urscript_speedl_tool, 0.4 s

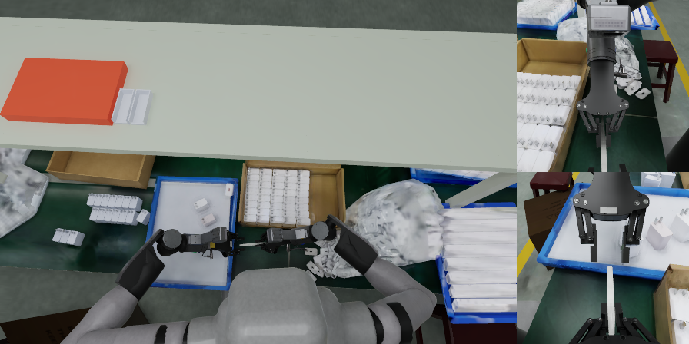R -15 1137 181, -84 55 -7, -9 -1 100, 8. L -79 1100 173, 81 59 7, 9 0 -100, 31. Camera 1228, -1 93 38, 100 1 0

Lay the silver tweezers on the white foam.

speedl(in_tool([-0.002, 0.000, 0.000, 0.00, 0.00, 0.00]), a=5) # right
rq_move(255) # right
speedl(in_tool([-0.015, 0.001, 0.026, 0.00, 0.00, 0.00]), a=5) # left
rq_move(147) # left
